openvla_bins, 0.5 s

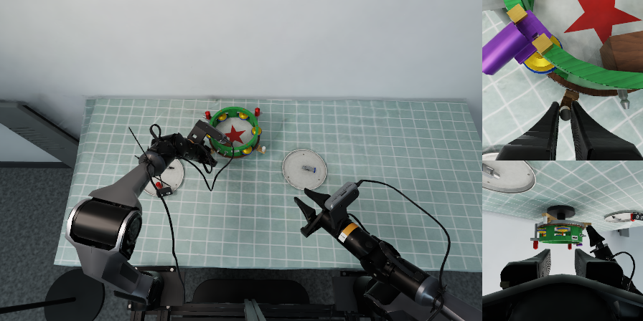R 163 96 700, -58 -50 65, -77 59 -24, 29. L -113 -27 857, 26 2 97, 80 55 -23, 12. Camera 851, 0 -39 -92

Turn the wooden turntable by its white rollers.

128 128 128 128 128 128 77 121 113 134 128 136 145 28
